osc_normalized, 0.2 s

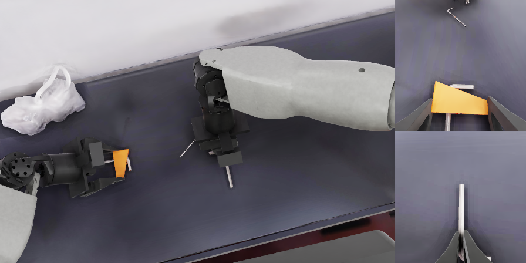R 394 -38 14, -56 -3 -83, -1 100 -3, 5. L 423 179 13, 0 -81 -59, -100 0 -1, 57. Camera 165 67 1258, 23 -5 -97, -21 -98 0

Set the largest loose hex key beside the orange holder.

[0.012, 0.007, 0.052, -0.003, -0.004, -0.016, 1.00, 0.000, 0.000, 0.000, 0.000, -0.007, -0.003, 0.01]
